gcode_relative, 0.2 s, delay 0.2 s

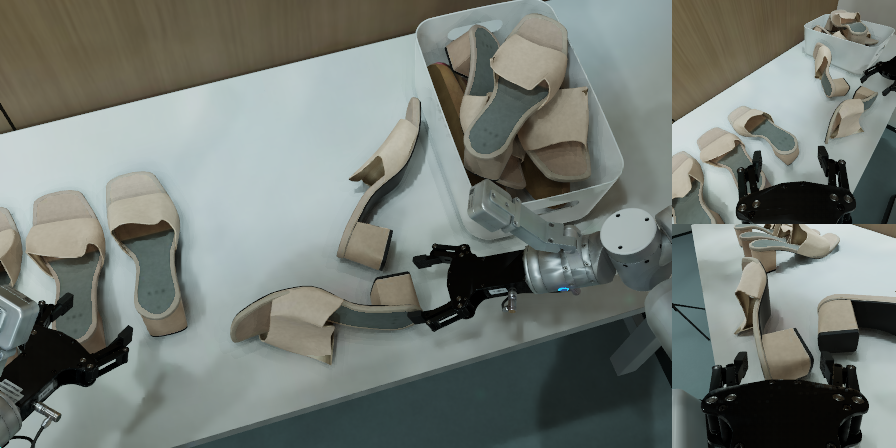R 561 -135 65, 27 82 -51, 91 -39 -14, 71. L 572 239 185, 64 -61 -46, -69 -72 0, 70. Camera 198 76 1055, 43 -12 -89, -27 -96 0

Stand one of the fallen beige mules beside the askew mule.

T1 G91 G1 X-1.0 Y6.7 Z-10.0
T2 G91 G1 X0.0 Y0.0 Z0.0 A0.0 B0.0 C0.0 S70.6
